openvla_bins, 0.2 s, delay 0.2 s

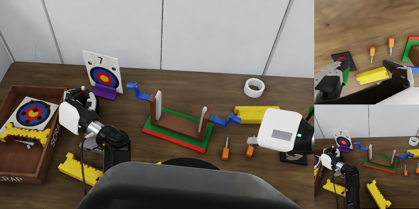R 280 113 719, 9 42 90, -92 -31 24, 61, tips -5 99 187, -5 179 181, -14 122 115, -33 124 111, -52 128 109. L -238 -45 930, 9 -75 65, -98 -20 -9, 10, tips 9 129 175, 7 157 173, 17 123 114, 36 124 110, 55 128 108. Camera 815, 0 -61 -79

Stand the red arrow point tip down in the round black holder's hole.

128 128 128 128 128 128 164 128 128 128 128 128 128 128 128 128 128 128 128 128 128 128 127 130 131 128 128 128 0 128 128 128 128 128 128 128 128 128 128 128 128 128 128 128
